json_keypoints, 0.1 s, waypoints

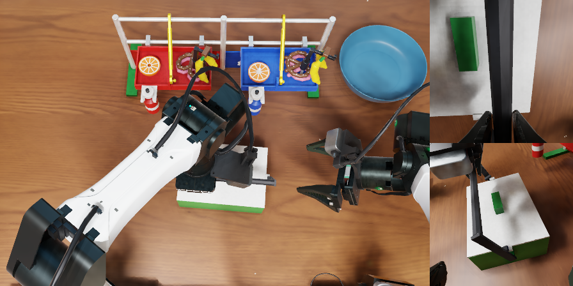R 242 -136 156, 18 88 -44, 94 -28 -19, 88. L 231 69 129, -4 2 -100, -100 9 4, 15. Camera 28 32 901, 33 1 -94, 1 -100 -1
{"right": {"points": [220.3, -241.6, 208.6, 191.1, -120.7, 165.9, 292.2, -151.2, 145.7]}, "left": {"points": [236.2, 67.2, 249.1, 213.8, 70.8, 129.9, 248.8, 67.6, 128.4]}}

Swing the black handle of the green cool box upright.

{"right": {"points": [220.1, -242.1, 208.4, 190.7, -121.3, 166.1, 291.3, -151.6, 145.1]}, "left": {"points": [242.4, 48.3, 255.1, 224.9, 50.2, 135.1, 260.7, 47.2, 135.2]}}
